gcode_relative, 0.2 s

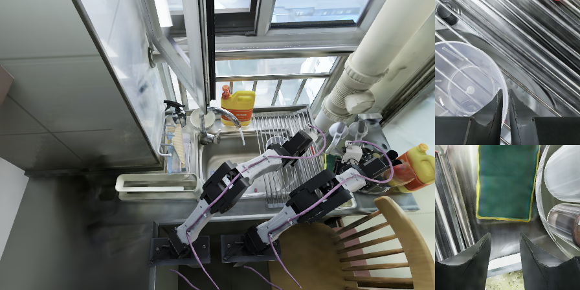R 257 -521 43, 64 -18 -75, -22 -97 5, 31. L 340 -332 77, 50 -51 -70, -76 -64 -8, 6. Camera -114 -4 982, 50 -2 -87, -4 -100 0

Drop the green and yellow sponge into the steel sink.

T1 G91 G1 X-0.1 Y-0.5 Z-0.3
T2 G91 G1 X0.0 Y0.0 Z0.0 A0.0 B0.0 C0.0 S0.0
